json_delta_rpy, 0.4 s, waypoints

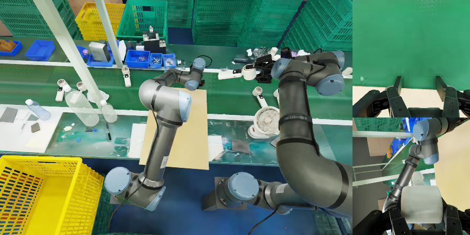R 449 -289 456, 20 88 -43, -15 -41 -90, 55. L 741 -92 7, 24 1 -97, 1 -100 0, 58. Camera -156 34 1023, 52 0 -85, 4 -100 3

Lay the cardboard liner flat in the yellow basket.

{"right": {"position": {"x": 0.0, "y": -0.3, "z": 0.0}, "grip": 0.16}, "left": {"position": {"x": -2.7, "y": -1.2, "z": 0.9}, "rotation": {"roll": 0.0, "pitch": -0.1, "yaw": -0.1}}}
